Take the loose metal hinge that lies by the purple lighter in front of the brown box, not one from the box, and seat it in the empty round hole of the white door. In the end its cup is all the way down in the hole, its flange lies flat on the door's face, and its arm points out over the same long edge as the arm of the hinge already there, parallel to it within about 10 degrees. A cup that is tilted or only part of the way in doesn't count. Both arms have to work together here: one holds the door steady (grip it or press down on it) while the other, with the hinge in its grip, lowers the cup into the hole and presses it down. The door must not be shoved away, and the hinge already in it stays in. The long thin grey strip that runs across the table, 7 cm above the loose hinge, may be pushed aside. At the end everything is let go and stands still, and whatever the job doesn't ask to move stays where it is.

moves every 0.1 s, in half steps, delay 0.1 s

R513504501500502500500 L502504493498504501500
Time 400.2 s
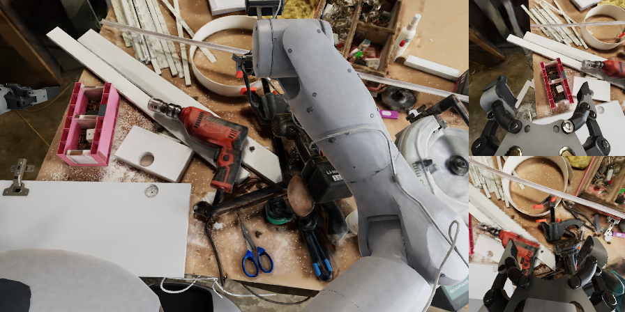C566 R518635365496581559600500506121e561610265 L397630350520557580597501475121e342642254

R523508500498504501500 L502510485498508501500
R549516499496510499485 L503518472496514501482e461478465
R568522498494514500485e521480479 L506526461494518502482e450468454
R560520498496512499489e521476479 L499524467495514504487
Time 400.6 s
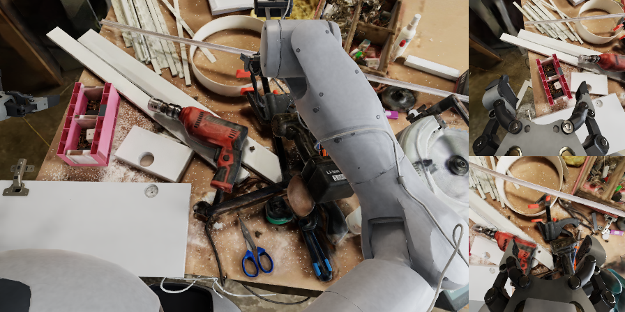C566 R525638364499582557600501501108e563610263 L398633345528559576594500465106e338640249

R566516498496514499483 L500526465497516503479
R570518499496514501485 L505526459497520503481e472480452
R579522499496516499490 L504532455492520502487e468474453
R555518497496510499500 L500524469495514504500
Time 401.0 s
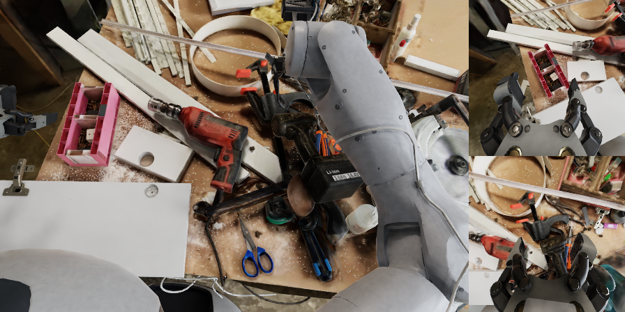C566 R538641364504584555600500492093e566607260 L400638338537562569588500453086e333637241

R553518497496510501485e511484487 L500522471497514503481
R565522496494514502485e513484486 L506526463497520503481
R584522495494516500490 L507532457495520504487
R555512497498512499500 L502524470494512502500e486482473
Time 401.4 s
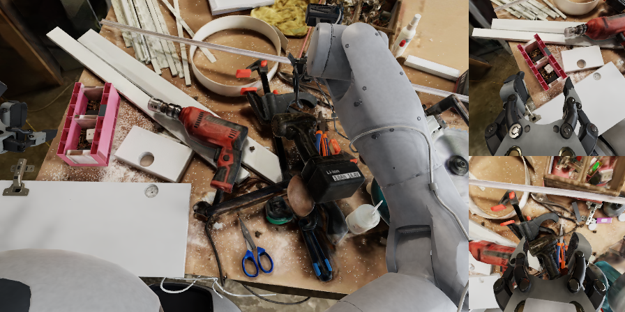C566 R550645364508586551599500484078e567606257 L401643331544565563581501442068e331635234

R553516496496512501485 L502524470494514502480e487482475
R561524495494512502485 L502528464497520505481
R577528495494516502490 L505534459495520504487
R555520495496512501500 L503526472494512502500
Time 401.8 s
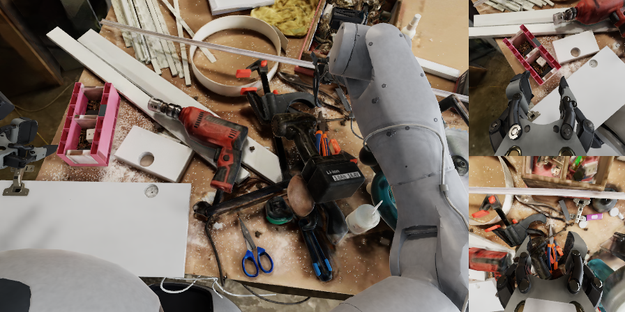C566 R562648363512587548597500476064e568605256 L402649324550567555573501432049e329632228

R551524496496510501485 L503526472497514503481
R558530498496512501485e501492502 L505530465497520503481
R570536497494516502490e499492504 L505536459495520504487
R553524496496510499500 L501526473495512504500
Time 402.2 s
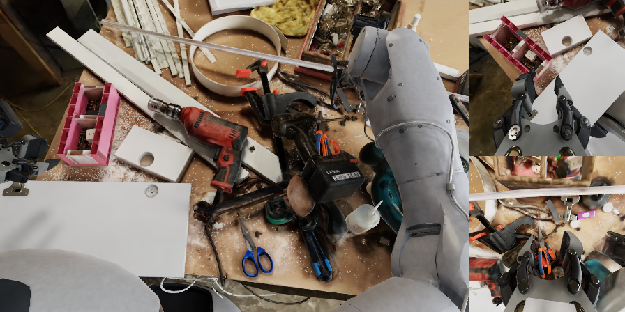C566 R573654363515588544595500468050e568605256 L403654317555570546564501423031e328631224

R546528502496510501487 L502530470495516504480
R547542504494512502487 L506538461495524505481
R549546503494514502491 L503540460495522505487
R532546503496508501500 L503542460495518505486
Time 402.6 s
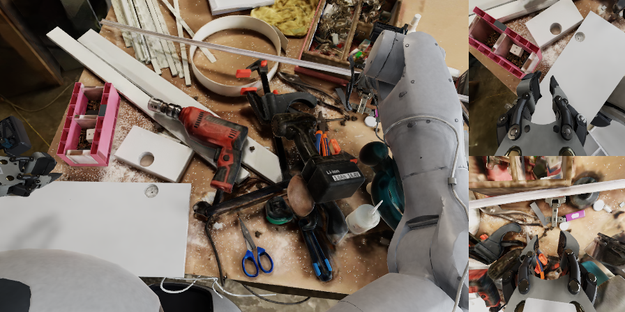C566 R583660363518590541592500461037e567606258 L404660310558573536552501415013e328629221

R521540507 L504540463497514503488
R514538504 L507536465497512503495
R507524502 L504524478496506501500
R502518501 L503520482
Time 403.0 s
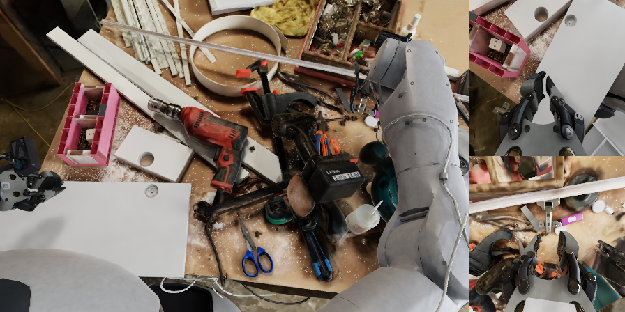C566 R587666364518590540591500459037e565607260 L405667304559575530545500411000e328628218

R499512502 L502520485
R498512501 L504520484
R498510501 L504514486
R500510500 L505512488
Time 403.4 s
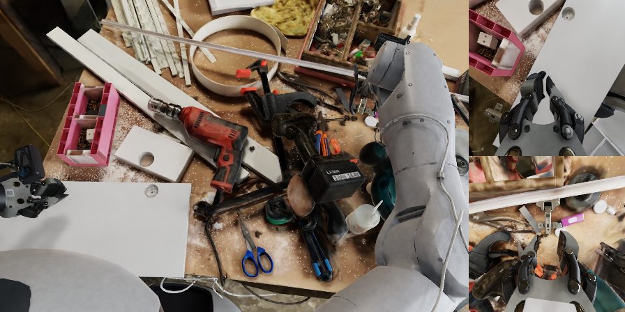C566 R587668364518590540591500459037e565608261 L405670302559575530545500411000e329628215

R500510500 L503510489
R498508501 L504510491
R498504501 L504510491
L504510491
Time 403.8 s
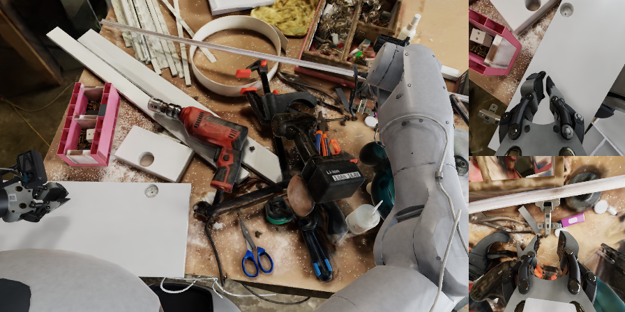C566 R587669365518590540591500459037e565608261 L405672300559575530545500411000e330628213

L502506493
L501502496
hold
hold
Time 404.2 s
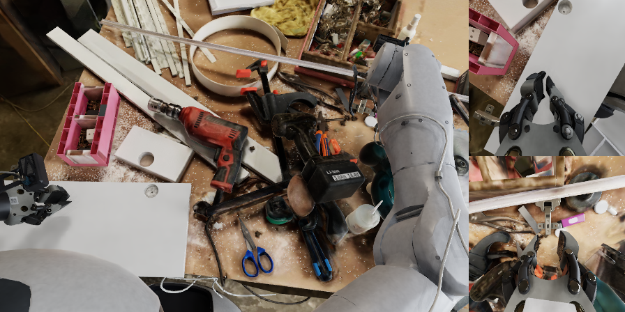C566 R587669365518590540591500459037e564608262 L406673299559575530545499411000e330628212

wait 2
R504506505
R505510511
R510520522
R515530531
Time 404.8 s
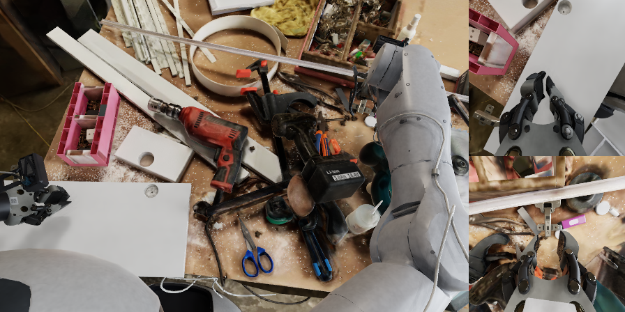C566 R588671367517590540592500460037e562609265 L406673299560575530545499411000e330628212

R515536531500504500500
R512536528
R506530523
R505526517
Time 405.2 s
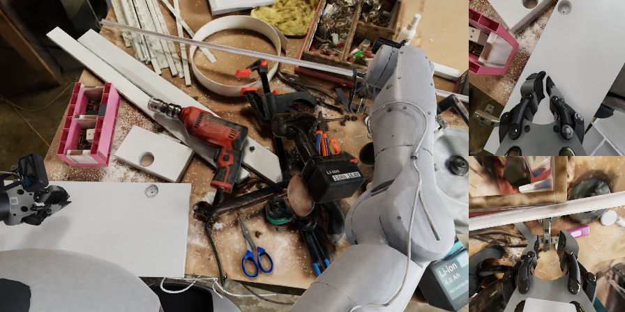C566 R591679372518590539591500458037e555610272 L406673299560575530545499411000e330628212

R503516512
R502510506
R501502504502500499463
R501498502502500499463
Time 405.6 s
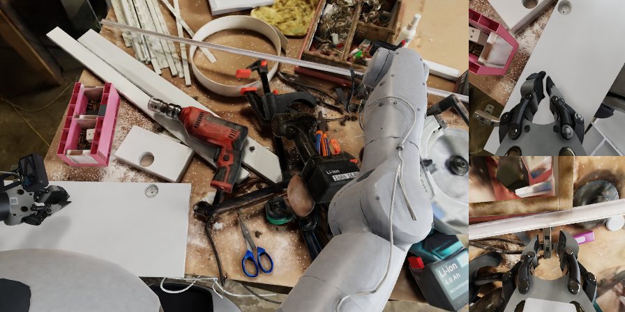C566 R591681373518590540591500458025e551610276 L406673299560575530545499411000e330628212

R502498499500500500476
R504500499500500500485
R504500499500502500485
R502498499500500500485
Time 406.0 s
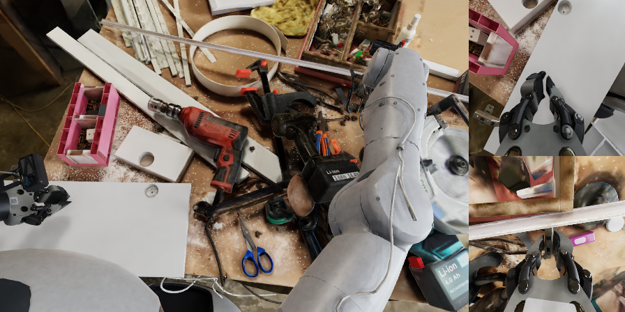C566 R591681373518590540591500458016e551610275 L406673299560575530545499411000e330628212

R499494496
R498490492
R495480481
R492470473
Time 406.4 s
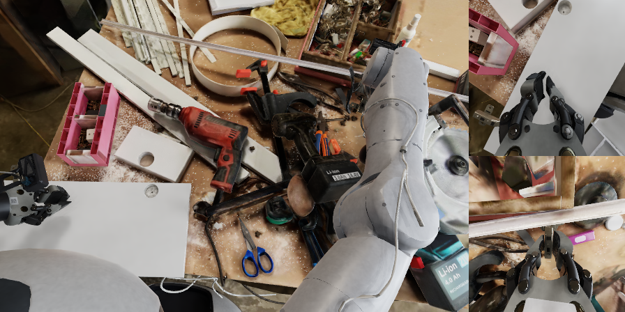C566 R590679372518590540591500458016e555610272 L406673299560575530545499411000e330628212

R490454463
R486444458
R486438458
R487438460
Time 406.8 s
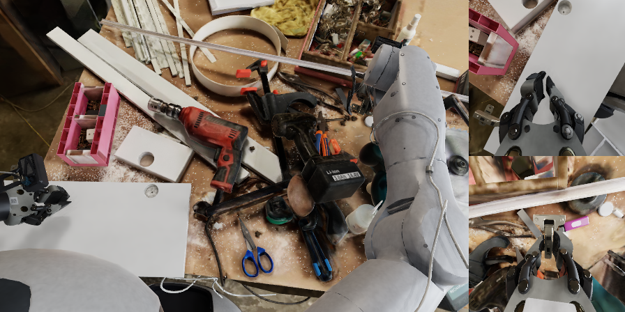C566 R586669365518590539591500459016e564609262 L406673299560575530545499411000e330628212

R492452471
R497464482
R500482492
R501490498
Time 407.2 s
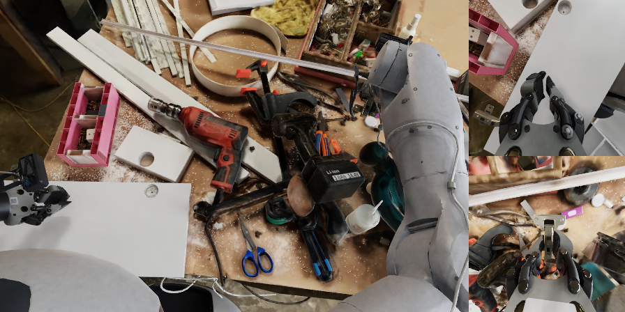C566 R585663360518590540591500459016e568607257 L406673299560575530545499411000e330628212

R502496499
R502496499
hold
hold
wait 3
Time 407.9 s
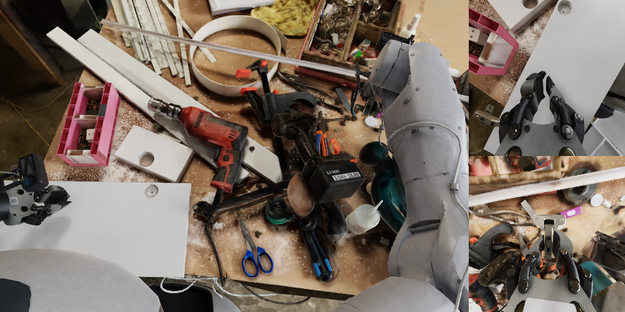C566 R585662360518590540591500459016e568606256 L406673299560575530545499411000e330628212

hold
R496496499499496498490
R491490498499492498490
R481480497496482495490
R472474495496476493490
R458470497497468490490
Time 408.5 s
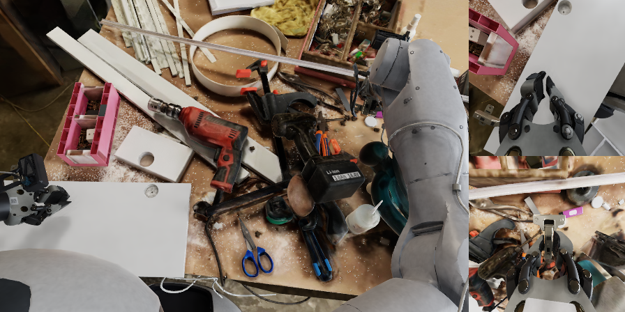C566 R581659360516590540595497469016e569605255 L406673299560575530545499411000e330628212

R453470495497462490490
R446474494495460491490
R447478496497462490490
R441482498499462490490
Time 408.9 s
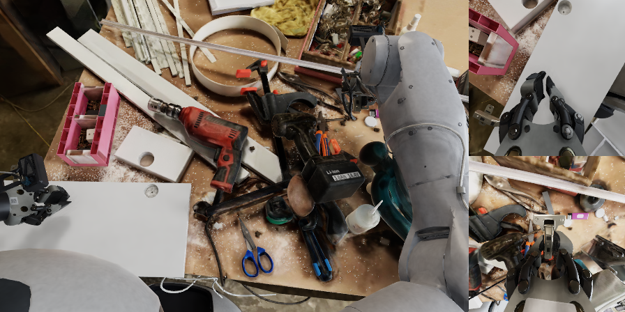C566 R570654359510590542600491496016e570603254 L406673299560575530545499411000e330628212

R441486496497462490490
R441490496497460490490
R439490498500460492490e502484499
R437494497502462491490e502484499
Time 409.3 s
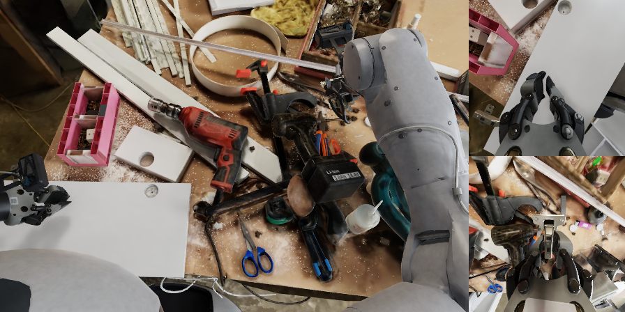C566 R558651358503590543596485524016e570602254 L406673299560575530545499411000e330628212

R441492498502462491490
R441494496501460489490
R439496496503462489490
R434498496504460491490
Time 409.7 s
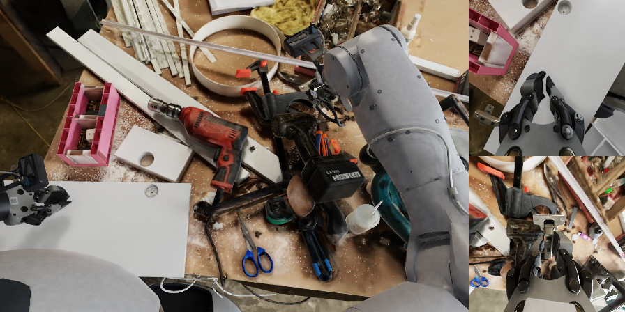C566 R546650357498590544585478549016e570600254 L406673299560575530545499411000e330628212

R434500496502460491490
R436500493504460491490
R434498494504460491490
R435500489504462491490
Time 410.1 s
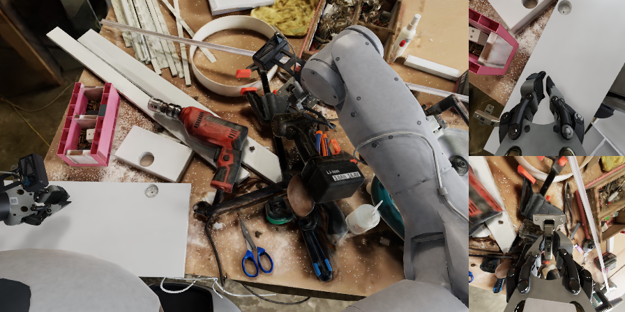C566 R534649355492589544566472570016e570600255 L406673299560575530545499411000e330628212

R435500491504462491490
R434502487503460489490
R434502487503460489490e494490514
R434504485503460489490e494490514
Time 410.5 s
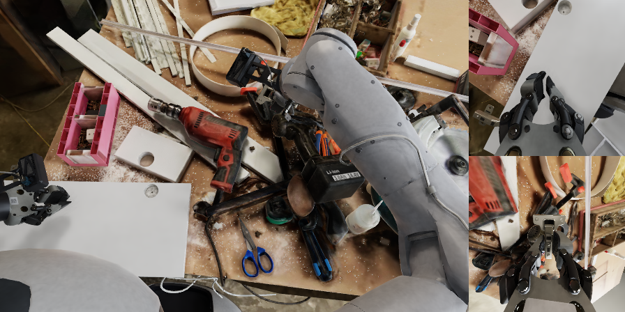C566 R521650353486589543542466584016e569600257 L406673299560575530545499411000e330628212

R436504485503460489490
R436504485503460489490
R435504483503460489490
R434506481503462489490
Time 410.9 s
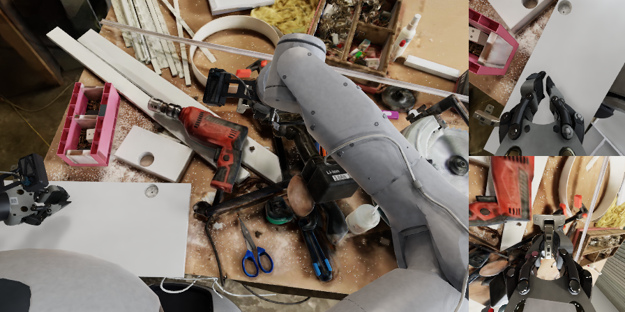C566 R509650349482590541515461591016e567599260 L406673299560575530545499411000e330628212

R436506480501462489490
R436508479501460489490
R436506480501460487490
R438508478499460488490
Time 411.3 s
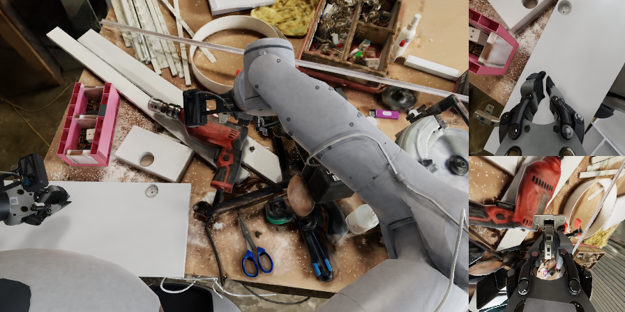C566 R498651345479591536486461591016e564599264 L406673299560575530545499411000e330628212

R436508479499460488490
R438510478499462488490e476476532
R437510476497460488490e474452534
R446508478496460487490
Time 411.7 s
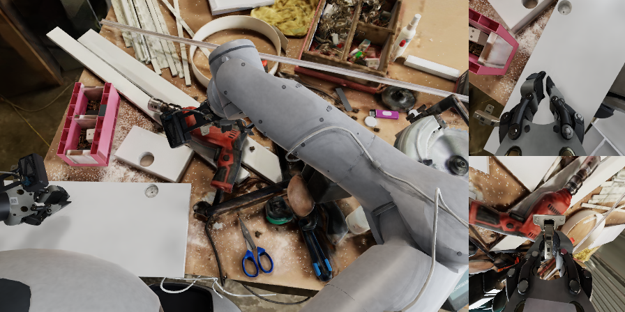C566 R486653340477593529459464584016e559594270 L406673299560575530545500411000e330628212

R449508481496462487490
R453508480496462485490
R453510480496462485490
R453512482494462485490
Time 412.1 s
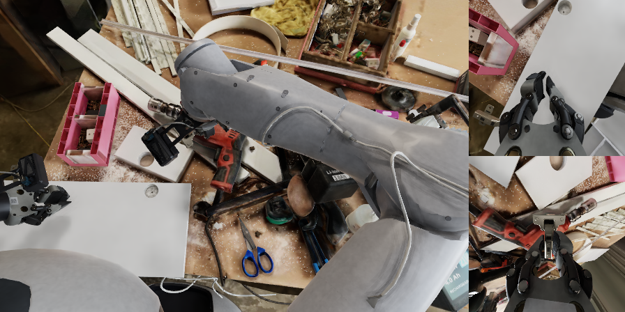C566 R475655335478596519435471571016e550578277 L406673299560575530545500411000e330628212

R455514479492462486490e421426530
R457514481492462486490
R458516483490462486490
R455520479487464489490e416470528
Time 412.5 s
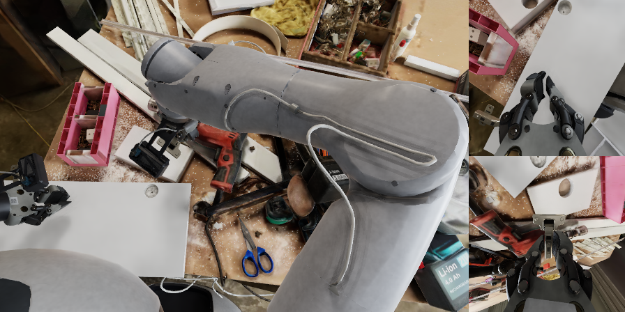C566 R466658331482598506417481552016e536567282 L406673299560575530545500411000e330628212

R457522481486464487490e413476524
R462524482486464487490
R462526482485464490490
R463530479481466493490e402492515 L501502502
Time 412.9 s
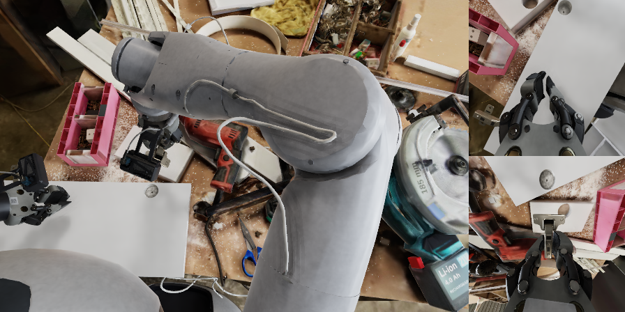C566 R458662327488599492405491530016e520564287 L406673299560575530545500411000e330628212

R468532482481470493490e399492510 L501502502
R486522494491478490490 L502502499
R489518497492482494490 L502508499
R488520493491484496490 L502510501
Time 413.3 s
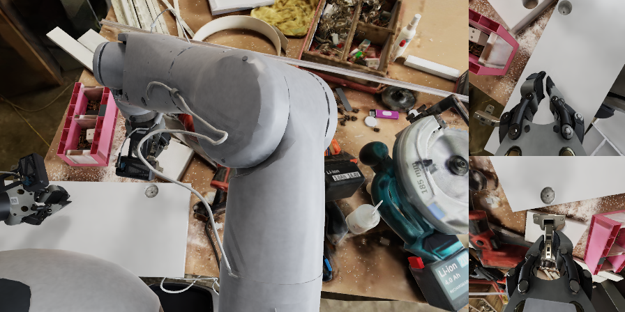C566 R453666324493598480401496514016e506564289 L406673299560575530545500411000e331629212

R489522491490486494490e449512504 L501510502
R492518492491490496490e456508500 L501506502
R495514495493490496490 L501506502
R495514497493492498490 L502508501
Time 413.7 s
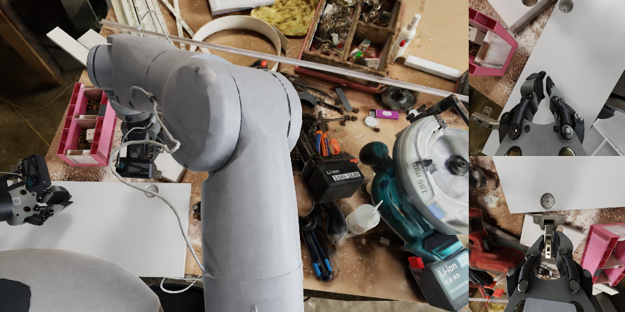C566 R451668323497596474400499506016e499567289 L406675300560575530545500411000e331629212

R495516495493490498490 L502510501
R496514495495492497490 L500508500
R497512497495494497490 L500506500
R499510496496494499490 L501506502
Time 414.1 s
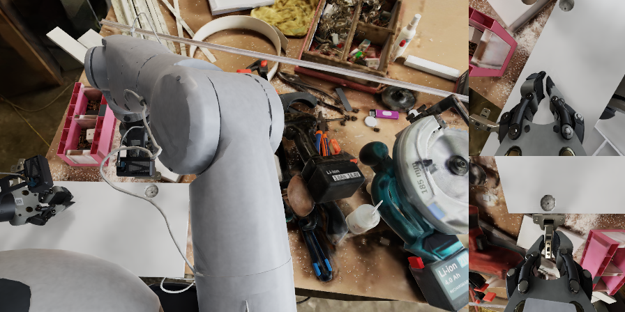C566 R450670322499595470400500500016e496569290 L406676300560575530545500411000e331630212

R499508498 L500506500
R499506498 L500502500
R501504498
R501504498
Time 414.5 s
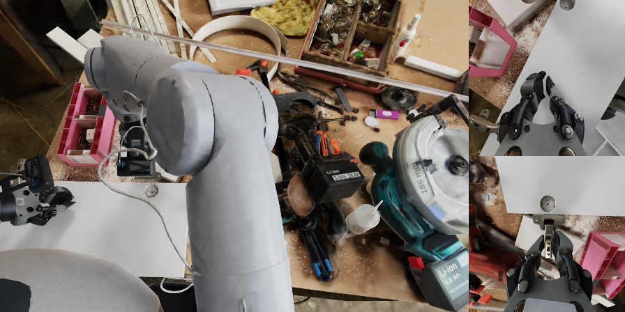C566 R450671322500595470400499499016e495570290 L406677300560575530545500411000e331630212

hold
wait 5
R501500496
R500500492502500499490
R501500489504500499490 L500502500
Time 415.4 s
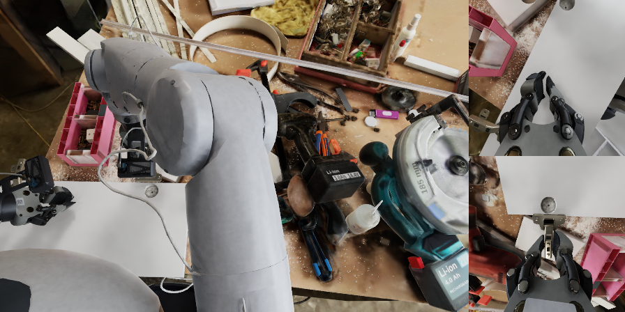C566 R450672321501595470400500498016e495570290 L406677300560575530545500411000e331630212

R499498490504502501490
R501498489504502501490 L500504500
R500498494
R500498494
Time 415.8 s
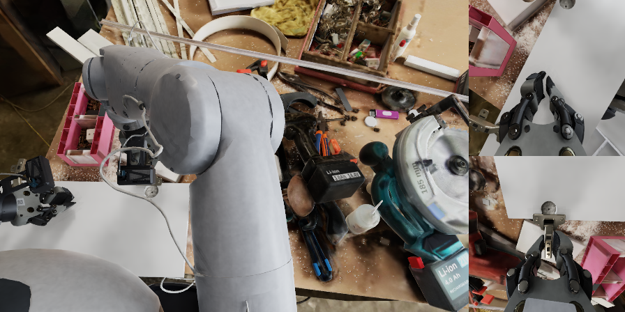C566 R450672319501596472400501499016e496568290 L406677300559575530545500411000e332630212

R500500492504500501490e517496501 L501502502
R501500487e520492498 L501504502
R500498492
R500498494504500501490
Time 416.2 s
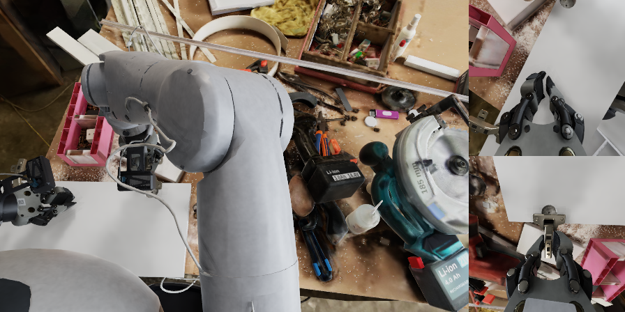C566 R450673317501596473400501499016e498567290 L406678300559575530545499411000e332630212

R500500492 L500502500
R501500487504500501490
R500498494
R500500494 L500502500
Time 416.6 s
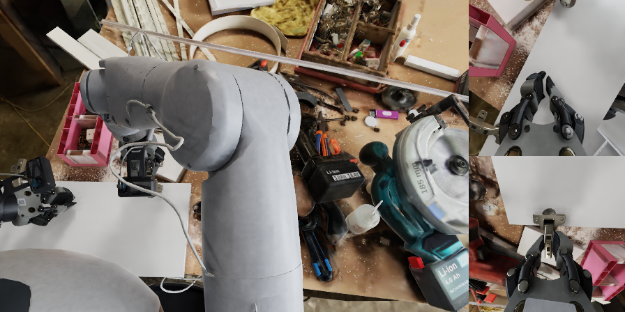C566 R451674315501597476400501498016e500566289 L406678300560575530545500411000e332630212

R500502494504502501490 L500504500
R500504492 L500504500
R500502494e492488494 L500504500
R499502498502500499490e488488495 L500504500
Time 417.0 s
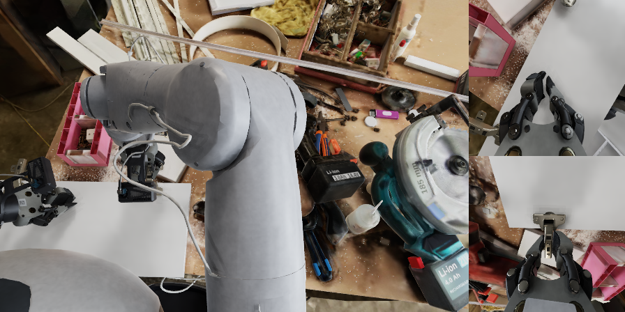C566 R450675313500597477400500500016e501566289 L406679300560575530545500411000e332630212

R502502501 L500506500
L500506500
L500504500
L500504500
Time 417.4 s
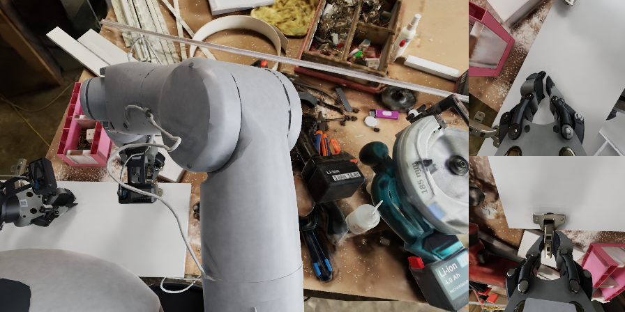C566 R451675313501598478400501499016e499565289 L406680300560575530545499411000e332631212

L500504500
L500504500
L500506500
L500506500
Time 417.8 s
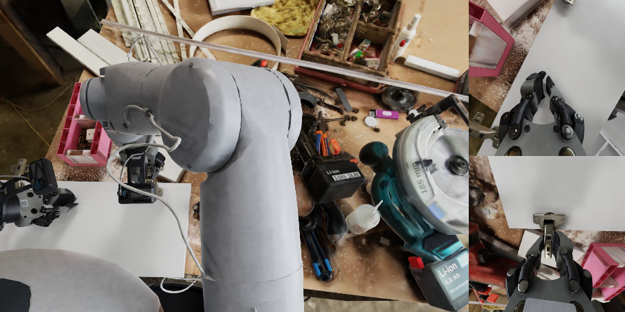C566 R451675313501598479400501499016e499565289 L406680300560574530545500411000e332631211

L500500500
hold
hold
hold
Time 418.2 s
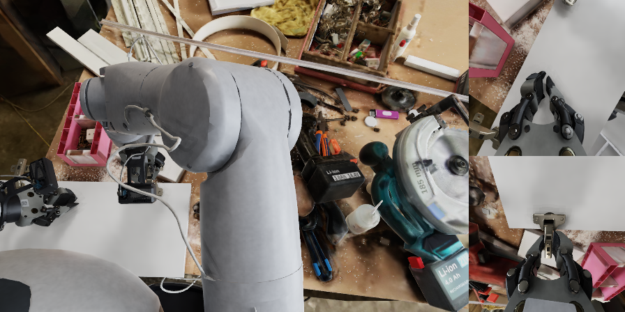C566 R451675313501598479400501499016e499565289 L407680300560574530545500411000e332631212

L500504500
L500506500
L500504500
L498504499
L498504499
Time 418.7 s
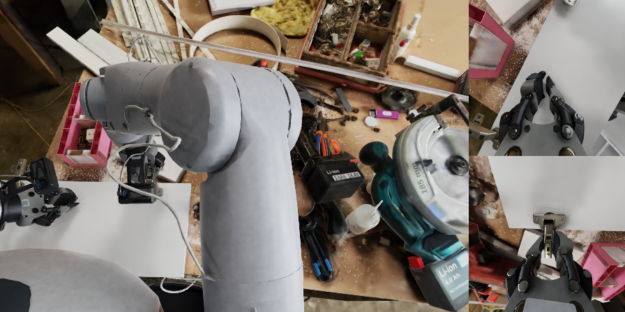C566 R450675313501598479400501499016e499565289 L407680300560574530545500411000e333631212

L498504499
L498504499
L498504499
L498504499
L498504499
R500502500 L498504499
R501508502 L498504499
R500510500 L498504499
R498512499 L498504499
R501512498 L498504499
R503512497 L498504499
R505510496 L498504499
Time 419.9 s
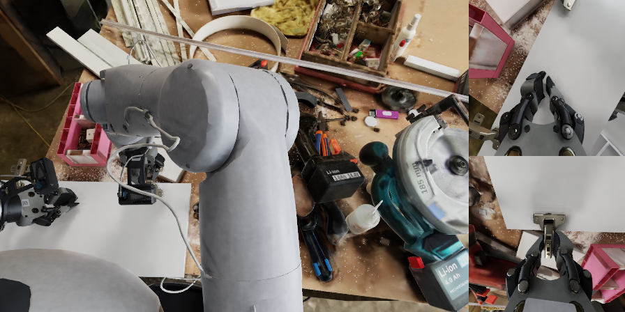C566 R450677313501598479400501499016e499566289 L407680300560574530545500411000e333631212

R505512496 L498504499
R505510495 L498504499
R503506495
R501504496
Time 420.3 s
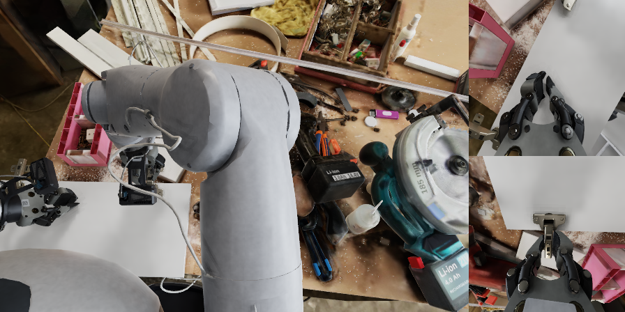C566 R450677313501598479400500499016e499566289 L407680300560574530545500411000e333631212

R499502496
R501502496
R503502495
R505500495
R507502496e497492497
R504504499
R502506499
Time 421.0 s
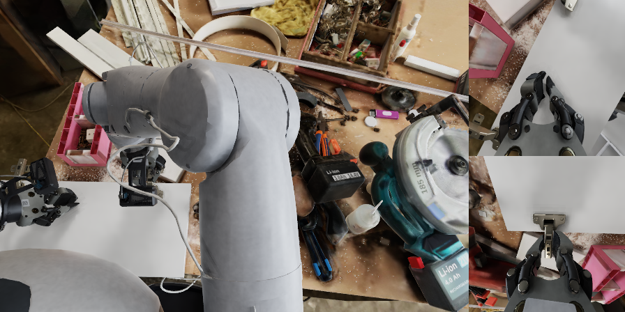C566 R450677313500598479400500499016e499565289 L407680300560574530545500411000e333631212

R499510498
R499510496
R501512496
R503512497494500502490
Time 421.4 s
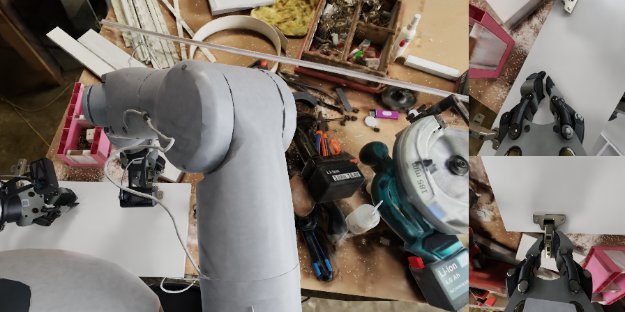C566 R450678313501598480400501499016e498566289 L407680300560574530545500411000e333631212

R503512497492500500490
R503512497492500500490
R503510497492500500490
R501508498491500498490
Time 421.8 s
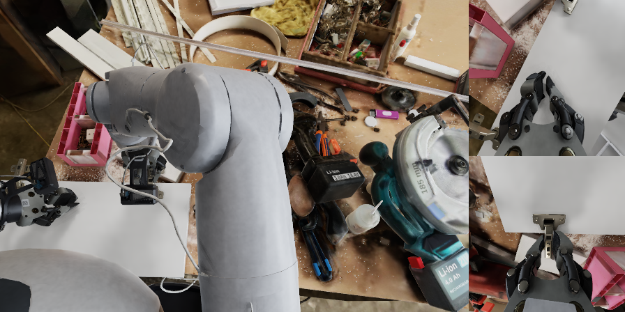C566 R450679313500597475400500499016e498568290 L407680300560574530545500411000e333631212

R501508498493500498490
R502508499494498500490
R502508499492498500490
R502510499492500500490
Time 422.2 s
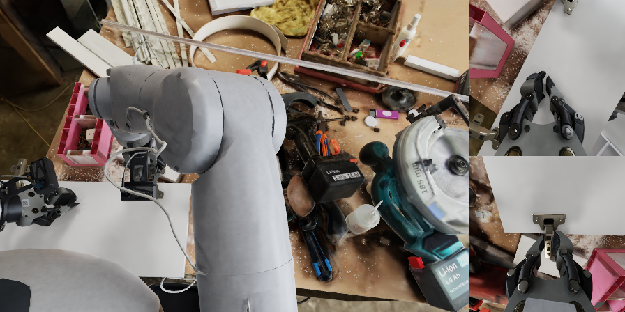C566 R450680313500595470400500499016e497570290 L407680300560574530545500411000e333631212

R502510499e508518506
R501508498e510514506
R501506498
R503504497
